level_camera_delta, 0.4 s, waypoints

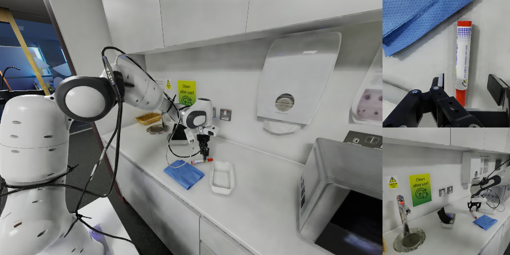R 59 485 637, 0 100 0, -19 0 98, 58. Camera 529, -1 42 91, 100 3 0

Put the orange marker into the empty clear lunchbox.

R495531496500498500486
